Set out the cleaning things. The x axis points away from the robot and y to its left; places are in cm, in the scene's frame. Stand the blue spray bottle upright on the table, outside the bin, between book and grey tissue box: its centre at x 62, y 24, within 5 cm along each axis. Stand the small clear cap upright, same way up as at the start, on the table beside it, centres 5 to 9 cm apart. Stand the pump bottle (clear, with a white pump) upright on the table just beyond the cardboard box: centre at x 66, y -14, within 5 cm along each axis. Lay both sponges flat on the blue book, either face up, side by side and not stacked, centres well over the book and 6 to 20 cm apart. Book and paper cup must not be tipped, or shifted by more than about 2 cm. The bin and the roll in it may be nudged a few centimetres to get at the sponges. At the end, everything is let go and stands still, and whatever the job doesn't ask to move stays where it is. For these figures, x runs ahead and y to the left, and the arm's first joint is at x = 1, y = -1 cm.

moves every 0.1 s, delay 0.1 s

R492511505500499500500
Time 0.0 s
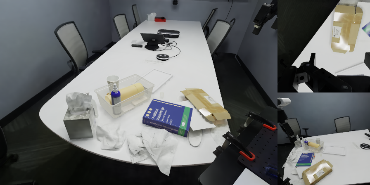C535 R619536405508597522407515466088e651452277

R483521511500498501500
R469539520499496502500
R458553527499495502500
R450565533498495502500
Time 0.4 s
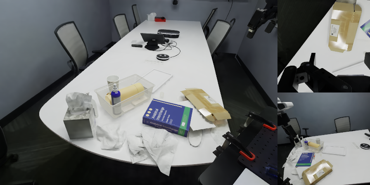C535 R614541407506597523408515463088e649450283

R446571536497495502500
R444573538497496502500
R443573541497496502500
R442571544497495502500
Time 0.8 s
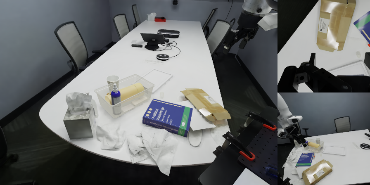C535 R600561415502597522410512457088e641442305

R441572546497495502500
R441573547497495502500
R440574547498495503500
R440575547498495503500
